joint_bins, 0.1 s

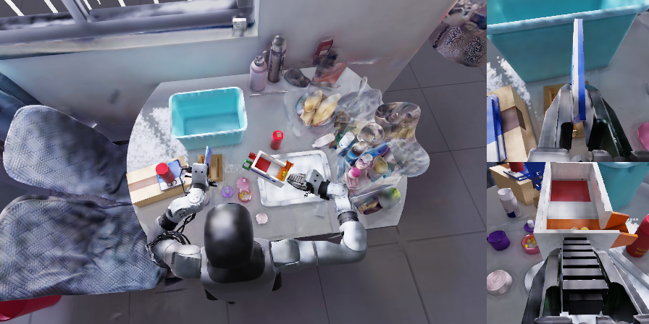R joints 2 -88 9 4 73 -19 60, 261 -215 167, 48 81 -35, 86 -52 -2, 22. L joints -42 48 -17 -37 -86 49 58, 339 99 166, 90 -17 -40, -20 -98 -4, 8. Camera -21 -20 1068, 37 -2 -93, -8 -100 -1

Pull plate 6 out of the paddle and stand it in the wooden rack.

128 128 128 128 128 128 128 0 122 123 126 135 121 129 138 0
